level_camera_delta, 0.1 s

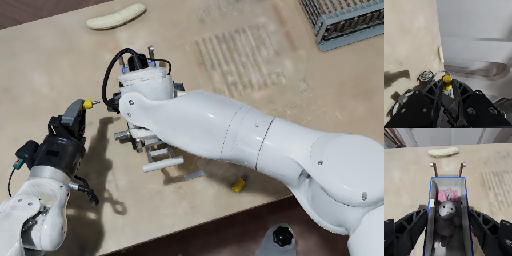R -94 894 412, -12 88 46, 97 1 25, 70. L -214 861 374, 19 24 95, -4 -97 25, 17. Camera 1003, 0 93 36, 100 0 0

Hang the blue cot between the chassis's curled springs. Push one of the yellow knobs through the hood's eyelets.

R500501500502500500485 L500500500500500500485
